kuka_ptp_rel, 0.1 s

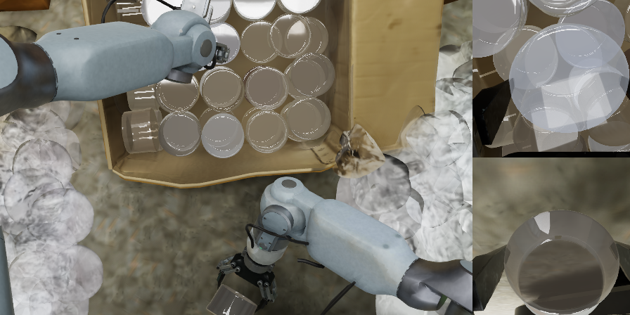R joints -38 68 -38 72 154 -20 73, 189 1 39, -50 31 -81, -53 -85 0, 90. L joints 152 74 -80 -68 -135 19 -34, 677 79 257, 49 0 -87, -23 -97 -13, 93. Camera 103 4 1195, 33 0 -94, -1 -100 0

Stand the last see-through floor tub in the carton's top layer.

R: PTP_REL {A1 -0.03, A2 0.10, A3 0.15, A4 -0.11, A5 -0.03, A6 -0.11, A7 0.13}
R: GRIP(76.1)
L: PTP_REL {A1 1.14, A2 1.05, A3 0.19, A4 2.05, A5 0.07, A6 -0.04, A7 0.06}
L: GRIP(75.9)
